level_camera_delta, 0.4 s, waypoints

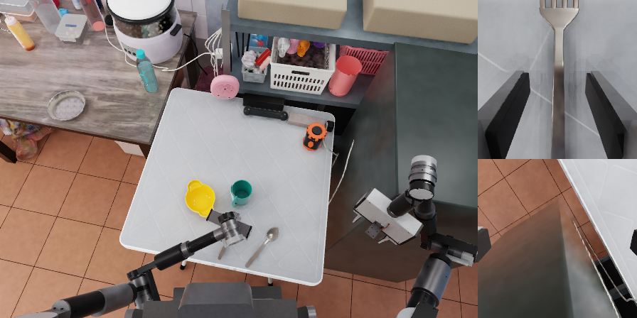R 400 986 255, -5 100 -4, -74 -1 68, 82. L -7 1278 331, 5 99 13, 92 1 -40, 31. Camera 1313, 1 90 44, 100 -2 0

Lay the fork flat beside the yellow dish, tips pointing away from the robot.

R500500500500500500499 L500506497500499501499
